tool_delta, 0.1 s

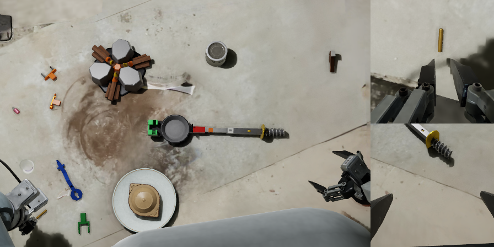R 345 1090 116, -50 76 41, 67 5 74, 101. L -403 1152 -13, -4 100 -4, 69 0 -72, 19. Camera 1204, 0 98 20, 100 0 0

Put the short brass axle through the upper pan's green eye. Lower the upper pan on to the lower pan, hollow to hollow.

R500498518500502503500 L500500500500500500499
